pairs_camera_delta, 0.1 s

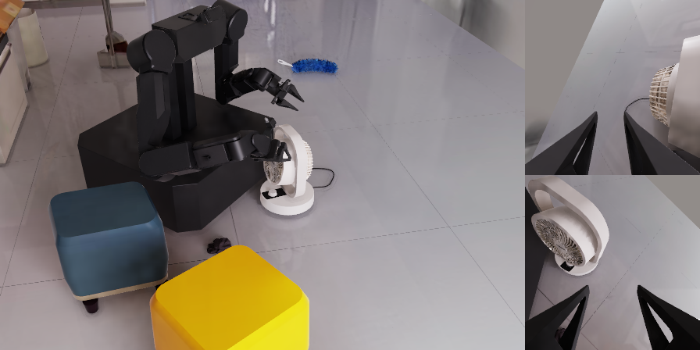R 59 -58 1782, 61 31 73, 75 5 -65, 70. L 137 -268 2015, 82 56 12, -55 83 -9, 38. Camera 1299, 0 -83 -56

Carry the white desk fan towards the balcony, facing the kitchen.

R: position x=+15 y=-12 z=+15 rotation rx=-0.7 ry=-9.0 rz=-1.9 grip=+1 | L: position x=-30 y=-2 z=-9 rotation rx=+4.8 ry=+3.6 rz=+0.0 grip=-1
